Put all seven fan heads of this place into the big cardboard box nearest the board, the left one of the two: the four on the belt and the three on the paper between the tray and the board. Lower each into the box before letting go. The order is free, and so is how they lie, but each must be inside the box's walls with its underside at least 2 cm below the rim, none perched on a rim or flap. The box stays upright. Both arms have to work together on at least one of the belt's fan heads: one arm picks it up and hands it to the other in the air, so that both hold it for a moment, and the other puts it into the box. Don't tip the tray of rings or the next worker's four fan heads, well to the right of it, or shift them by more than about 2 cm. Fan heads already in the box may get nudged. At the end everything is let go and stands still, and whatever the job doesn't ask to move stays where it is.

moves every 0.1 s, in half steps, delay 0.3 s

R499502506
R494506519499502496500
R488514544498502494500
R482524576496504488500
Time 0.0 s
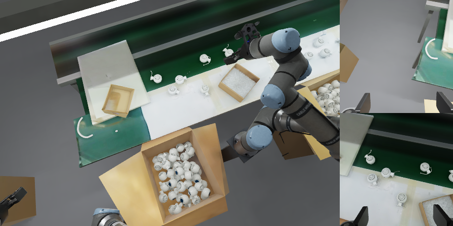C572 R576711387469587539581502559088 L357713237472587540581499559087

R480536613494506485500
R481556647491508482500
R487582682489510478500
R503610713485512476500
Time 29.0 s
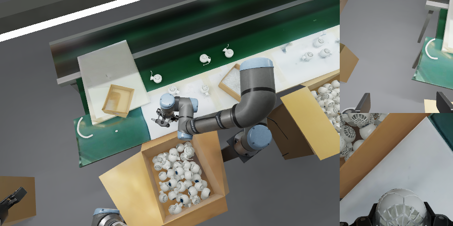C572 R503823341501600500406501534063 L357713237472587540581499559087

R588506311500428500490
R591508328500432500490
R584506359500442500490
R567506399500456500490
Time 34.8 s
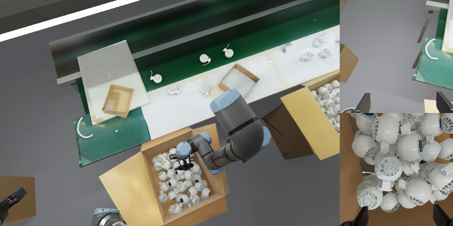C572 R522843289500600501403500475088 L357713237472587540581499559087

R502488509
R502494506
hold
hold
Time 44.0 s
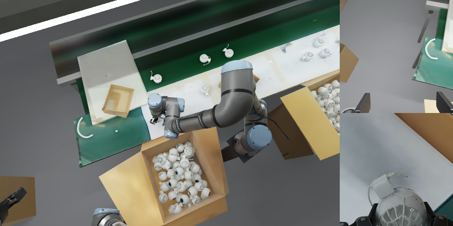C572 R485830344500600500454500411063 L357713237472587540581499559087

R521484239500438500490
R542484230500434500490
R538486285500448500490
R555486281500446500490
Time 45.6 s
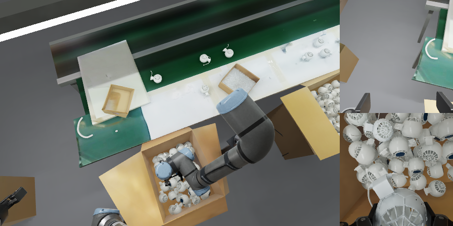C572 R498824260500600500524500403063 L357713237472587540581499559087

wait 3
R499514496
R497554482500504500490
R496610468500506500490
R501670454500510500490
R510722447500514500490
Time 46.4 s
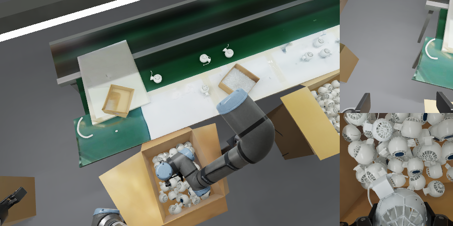C572 R498825259500600500525500403063 L357713237472587540581499559087

R526752448500516500490
R525702461500512500490
R535696471502512499490
R541674481502510499490
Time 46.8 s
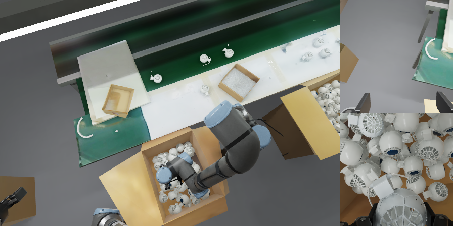C572 R498842254500600500522500402063 L357713237472587540581499559087

R537644489502508499490
R529604495500506500490
R519564498
R510536500
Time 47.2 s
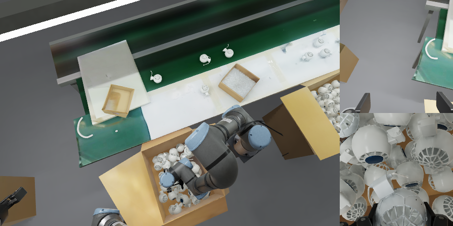C572 R502866250500600500517500401063 L357713237472587540581499559087

R506518501
R503510500
R501506502
hold
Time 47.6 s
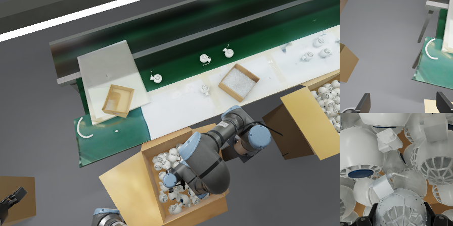C572 R504876250500600500515500401063 L357713237472587540581499559087

hold
hold
hold
hold
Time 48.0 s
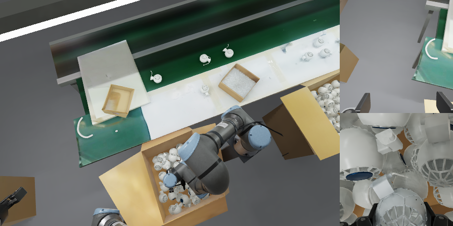C572 R505877250500600500515500401063 L357713237472587540581499559087

hold
R500498500500500500525
R500496500500500500525
R500496500500500500525
R500496500500500500525
R500496500500500500525
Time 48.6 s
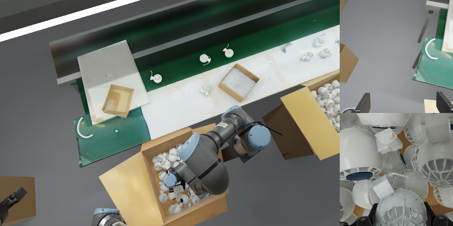C572 R505877250500600500515500401063 L357713237472587540581499559087

R500498500500500500509
hold
hold
hold
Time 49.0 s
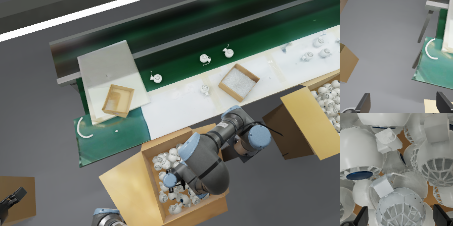C572 R505877250500600500515500401088 L357713237472587540581499559087

hold
R498480501
R494430505
R491360514
R495296529
R505258544
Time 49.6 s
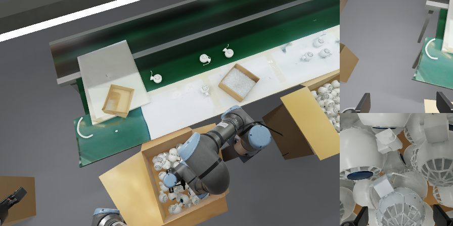C572 R505876250500600500515500401088 L357713237472587540581499559087

R518258554
R523300550
R522364539
R516420525
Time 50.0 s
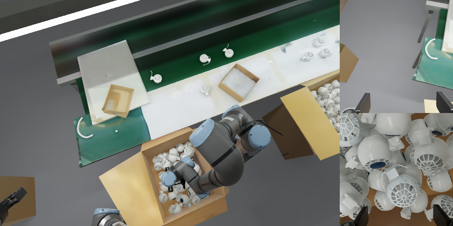C572 R504855252500600500515500401088 L357713237472587540581499559087

R508458514
R505480506
R502492503
hold
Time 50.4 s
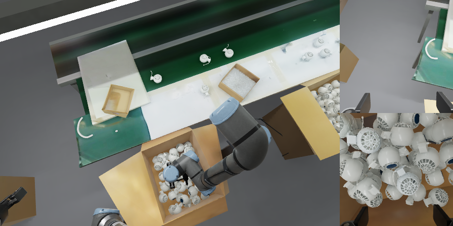C572 R506835257500600500515500401088 L357713237472587540581499559087

hold
hold
hold
hold
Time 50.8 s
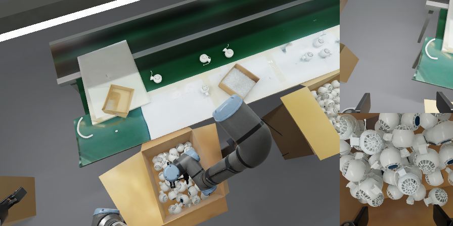C572 R507833258500600500515500401088 L357713237472587540581499559087

hold
hold
hold
hold
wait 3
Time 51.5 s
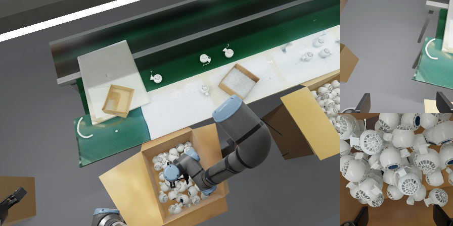C572 R507834258500600500515500401088 L357713237472587540581499559087

R496498508
R489498531500506500500
R479496568500512500500
R468496617500518500500
R461496665500526500500
R462494715500532500500
R470494759500540500500
R482496712500532500500
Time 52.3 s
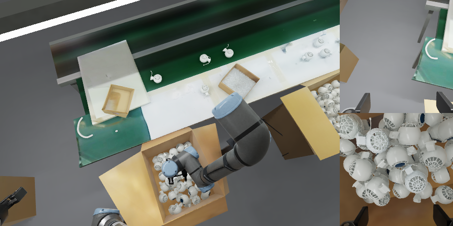C572 R504834265500600500510500401088 L357713237472587540581499559087

R498494737500536500500
R519494764500540500500
R522496714500532500500
R544494747500538500500
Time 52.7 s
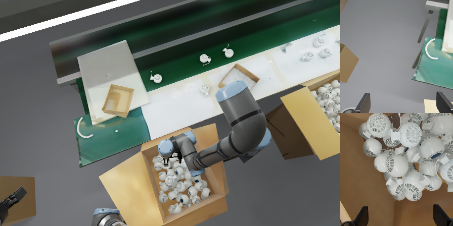C572 R499833291500600500496500400088 L357713237472587540581499559087

R572494771500544500500
R565494719500536500500
R593494743500540500500
R623494756500544500500
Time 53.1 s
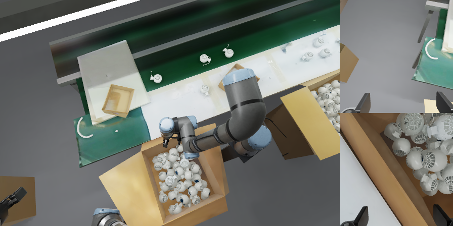C572 R502833320500600500481500402088 L357713237472587540581499559087

R606496703500536500500
R637496718500540500500
R663494715500542500500
R636496670500534500500
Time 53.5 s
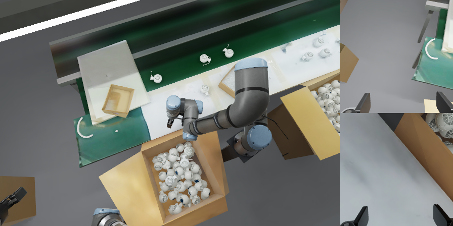C572 R511832350500600500465500406088 L357713237472587540581499559087

R659494671500536500500
R675494661500538500500
R692494658500540500500
R697496645499538498500
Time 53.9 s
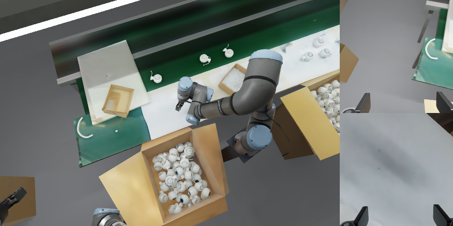C572 R528832375500600500450500414088 L357713237472587540581499559087

R684496621499534498500
R658496593499528498500
R620498562500522500500
R579498538500514500500
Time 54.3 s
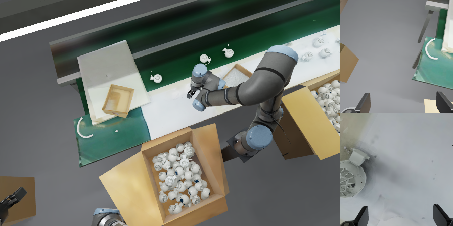C572 R549831394500600500437500423088 L357713237472587540581499559087

R547498519500508500500
R524498509
R512498503
R507498502
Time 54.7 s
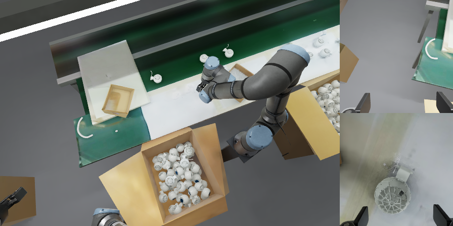C572 R565831403500600500429500429088 L357713237472587540581499559087

R503500500
R503500500
hold
hold
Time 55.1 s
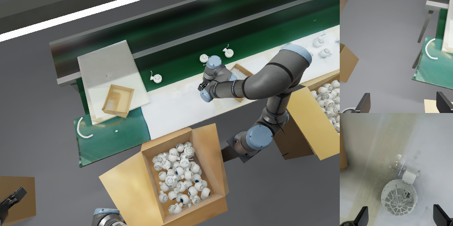C572 R567831404500600500429500430088 L357713237472587540581499559087

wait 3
R498512501
R498522501
R498534501
R500544500
R500548500
R499550498
R500538497
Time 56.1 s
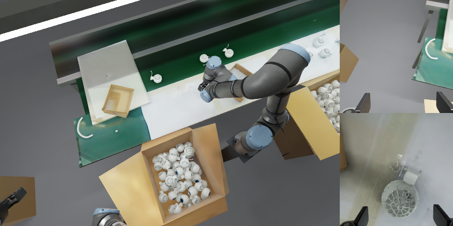C572 R567833404500600500429500430088 L357713237472587540581499559087

R500538497
R502536499
R500532500
R500528500500500500460
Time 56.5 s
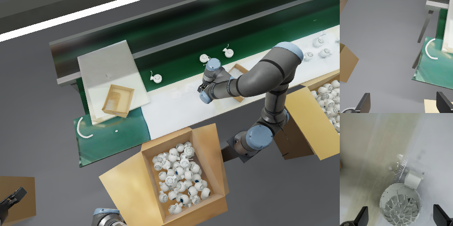C572 R567838404500600500429500430088 L357713237472587540581499559087

R500526500500500500460
R499518498500500500460
R500514497
R500508497500500500460
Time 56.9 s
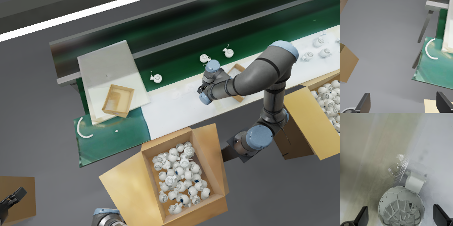C572 R567842404500600500429500430088 L357713237472587540581499559087

R502506499500500500460
R502488496499500498460
R502476496499500498460
R502464496499500498460
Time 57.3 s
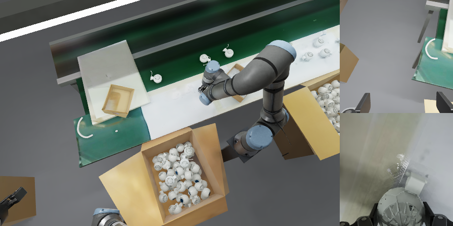C572 R567843404500600501429500430061 L357713237472587540581499559087

R499456498
R498454501
R498452501
R498462501
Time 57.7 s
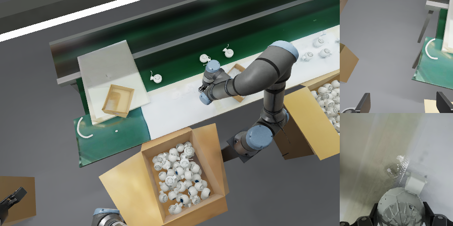C572 R567841404500600500429500430061 L357713237472587540581499559087

R498474501
R498484501
R498492501
R498496501
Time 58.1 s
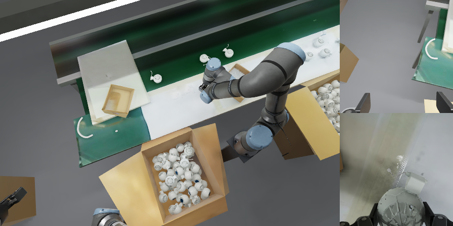C572 R567835404500600500429500430061 L357713237472587540581499559087

hold
hold
hold
hold
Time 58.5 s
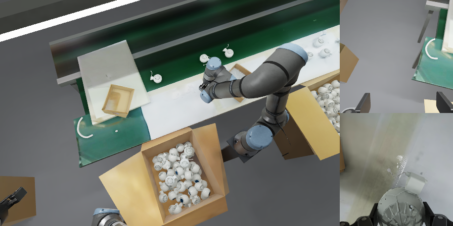C572 R567834404500600500429500430061 L357713237472587540581499559087

R489500496
R465498484500492500490
R426496465500484500490
R381492439500474500490
R337490407500462500490
R298486369500452500490
R273482328500444500490
R320486355500454500490
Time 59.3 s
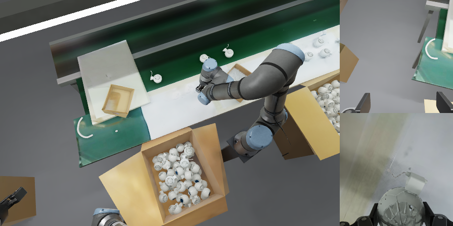C572 R559833400500600500433500426061 L357713237472587540581499559087

R312484321500450500490
R312482284500444500490
R352486321500456500490
R347482277500448500490
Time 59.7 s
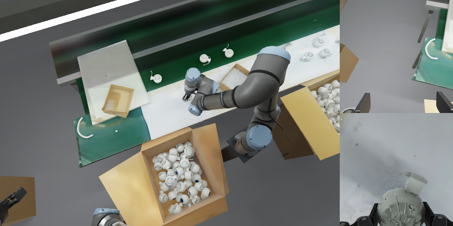C572 R534832384500600500449500414061 L357713237472587540581499559087

R353480243500444500490
R387484287500454500490
R394482250500448500490
R410482225500446500490
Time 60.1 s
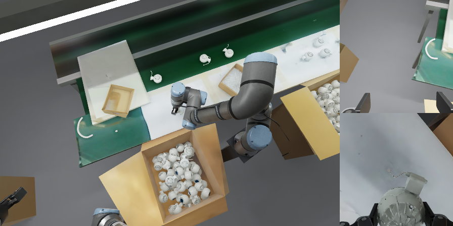C572 R514830360500600500468500405061 L357713237472587540581499559087

R434486277500456500490
R447484254500452500490
R465484248500452500490
R478486301500462500490
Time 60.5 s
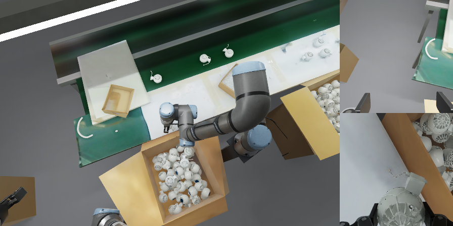C572 R500827330500600500489500401061 L357713237472587540581499559087

R490486297500462500490
R501486309500466500490
R507488324500468500490
R511490359500474500490
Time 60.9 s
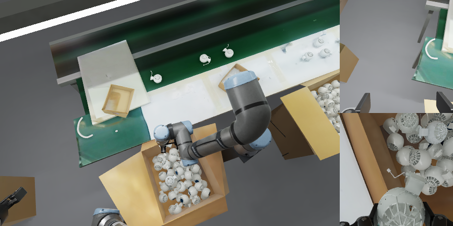C572 R495826302500600500508500400061 L357713237472587540581499559087

R509494406500482500490
R506496445500490500490
R504498472
R502500486
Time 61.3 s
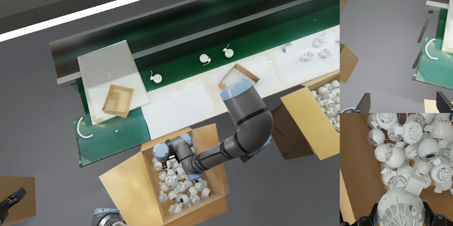C572 R495824281500600500522500402061 L357713237472587540581499559087

R501500494
hold
hold
hold
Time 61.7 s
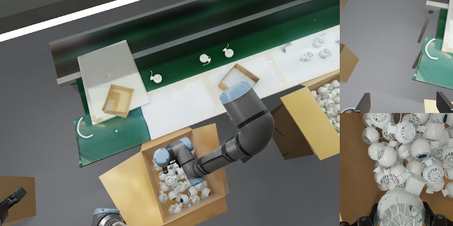C572 R496824276500600500525500403061 L357713237472587540581499559087

hold
R496514495
R482548483500496500490
R465600464500494500490
R455658447500490500490
R451710435500486500490
R458748431500486500490
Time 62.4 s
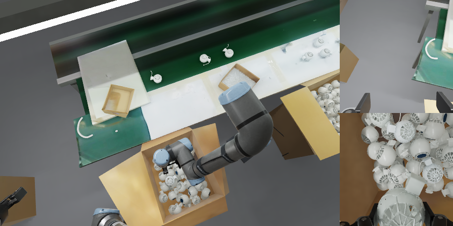C572 R495826275500600500525500403061 L357713237472587540581499559087

R473702448500488500490
R486704455500488500490
R497686467500490500490
R504656475500492500490
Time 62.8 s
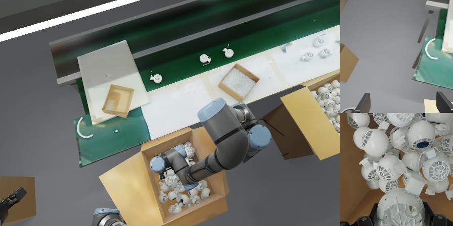C572 R489848268500600500530500404061 L357713237472587540581499559087

R505612484500494500490
R506570491
R505538496
R502520499
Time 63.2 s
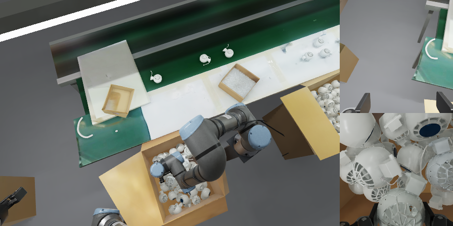C572 R488870263500600500533500406061 L357713237472587540581499559087

R502510499
R500506500
hold
hold
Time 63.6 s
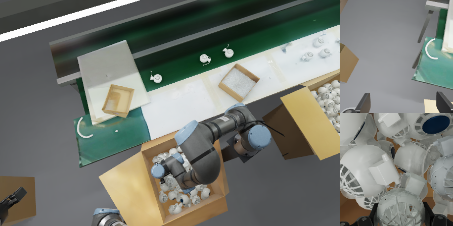C572 R488876262500600500535500406061 L357713237472587540581499559087

hold
hold
hold
hold
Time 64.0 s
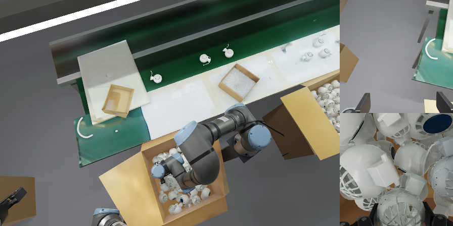C572 R488877262500600500535500406061 L357713237472587540581499559087

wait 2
R500496500500500500527
R500496500500500500527
R501498502500500500527
R501498502500500500527
R501500502500500500527
R501500502500500500511
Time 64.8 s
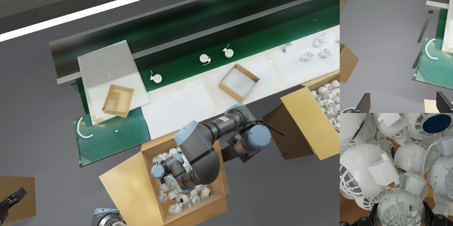C572 R488876262500600500535500406061 L357713237472587540581499559087

hold
hold
hold
hold
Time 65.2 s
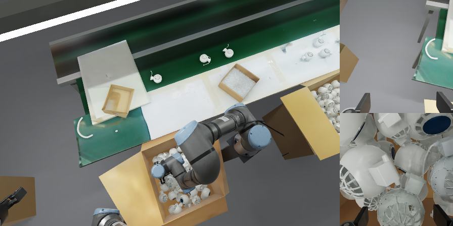C572 R488876263500600500535500406088 L357713237472587540581499559087

R497478502
R492420513
R495346529
R504274552
R507306545
R523284560
R537294565
R540322560
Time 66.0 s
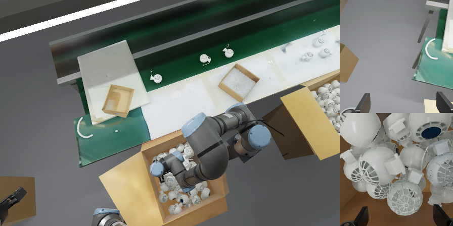C572 R487861265500600500535500406088 L357713237472587540581499559087

R532372546
R523422530
R515460516
R509482508
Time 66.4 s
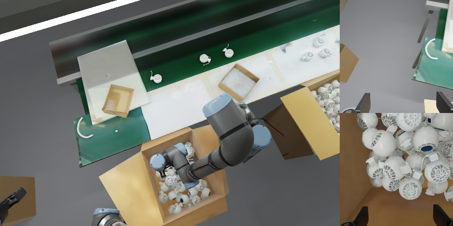C572 R490836272499600500535500406088 L357713237472587540581499559087

R505492504
hold
hold
hold
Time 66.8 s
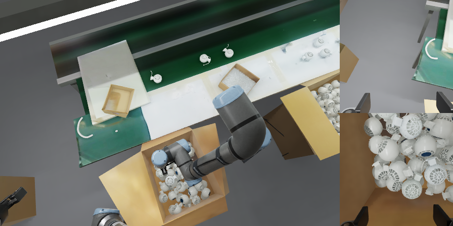C572 R493829275500600500535500406088 L357713237472587540581499559087

R499504498
R499504498
R499504498
hold
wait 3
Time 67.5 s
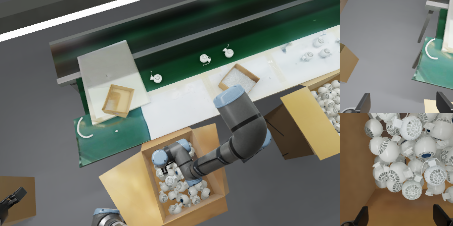C572 R493829275500600500535500406088 L357713237472587540581499559087

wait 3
R492498509500502500500
R471500537500508500500
R440502580500518500500
R408504640500528500500
R380506703500538500500
R400506676500532500500
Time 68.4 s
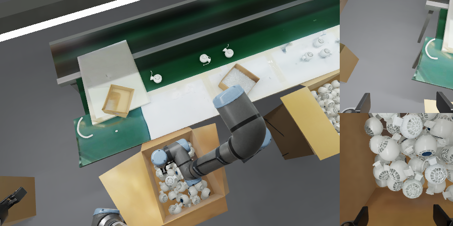C572 R491829276499600500534500406088 L357713237472587540581499559087

R392508729499540498500
R395512785499546498500
R419510741499538498500
R429512801500546500500
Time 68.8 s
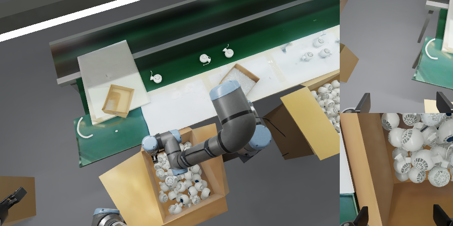C572 R479829295499600500521500402088 L357713237472587540581499559087

R455510729500534500500
R469514791500542500500
R484512725500532500500
R502516792500540500500
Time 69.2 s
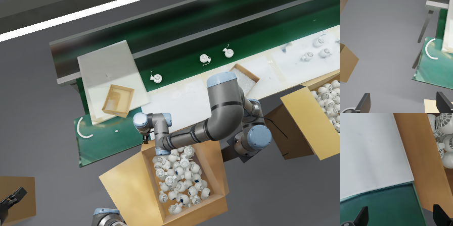C572 R467830326499600500504500400088 L357713237472587540581499559087

R508512727500530497500
R531516787500538497500
R531512720500528497500
R557516768500534500500
